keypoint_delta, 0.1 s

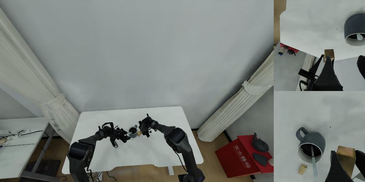R 38 955 412, -11 99 10, 49 15 -86, 35. L -91 917 359, 61 77 18, -52 23 82, 51. Camera 1117, -1 73 69, 100 1 0

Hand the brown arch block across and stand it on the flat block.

R487491480510502483489496524 L516493491500500506507495501
